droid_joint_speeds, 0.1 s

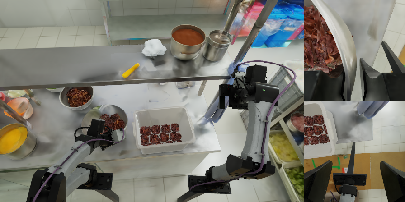R joints -10 85 111 -87 -6 -9, 277 -339 451, 51 1 -86, 0 -100 -2, 87. L joints -12 57 22 -26 22 55, 200 221 161, 36 -46 -81, -91 -35 -21, 17. Camera -162 16 1117, 56 -1 -83, 2 -100 3

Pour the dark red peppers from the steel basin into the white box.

[0.00, 0.00, 0.00, 0.00, 0.00, 0.00, 0.00, 0.07, -0.13, 0.30, -0.61, 0.11, -0.17, 1.00]
